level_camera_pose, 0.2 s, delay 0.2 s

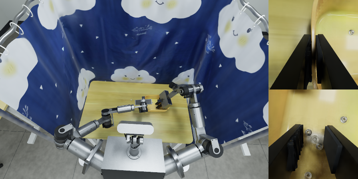R 241 1244 627, -46 88 -6, -12 0 99, 29. L 112 1220 641, 11 90 42, 99 -12 1, 5. Camera 1277, 1 84 54, 100 -2 0
R560811407454588494488500599029 L528805410511590542599488501005

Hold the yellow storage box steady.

R560812407454588494488500599029 L528805410511590542599487501001
